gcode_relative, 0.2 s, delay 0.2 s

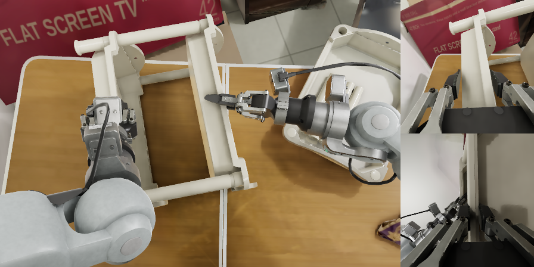R 466 101 267, 16 97 -16, 3 -17 -98, 15. L 454 306 250, 67 29 -68, 21 -96 -20, 46. Camera 284 118 841, 20 0 -98, 4 -100 0

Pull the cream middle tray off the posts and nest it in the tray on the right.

T1 G91 G1 X3.3 Y-12.2 Z1.2 A0.0 B0.0 C0.0 S0.0
T2 G91 G1 X-1.2 Y5.9 Z0.9 A0.0 B0.0 C0.0 S24.5
